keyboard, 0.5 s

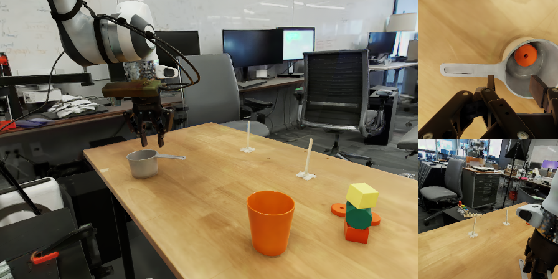R -169 218 698, 1 100 2, -97 1 22, 47. Camera 313, -2 30 95, 100 5 0

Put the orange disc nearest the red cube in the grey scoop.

> d44 r2 s23 q3 z8
